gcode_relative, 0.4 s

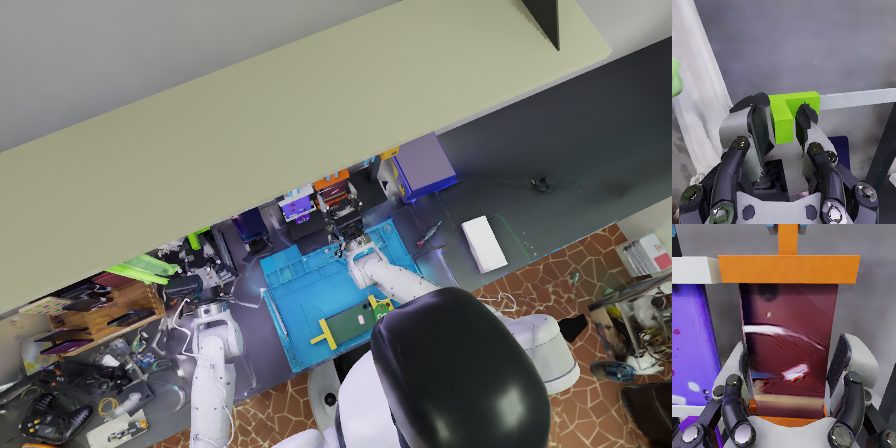R 540 -59 220, 95 3 32, 3 -100 1, 80. L 518 302 324, 95 -19 26, -19 -98 -1, 22. Camera 190 89 1228, 24 -11 -96, -41 -91 0

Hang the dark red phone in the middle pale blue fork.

T1 G91 G1 X0.0 Y0.0 Z0.0 A0.0 B0.0 C0.0 S61.0
T2 G91 G1 X0.3 Y-7.5 Z0.0 A0.0 B0.0 C0.0 S20.7
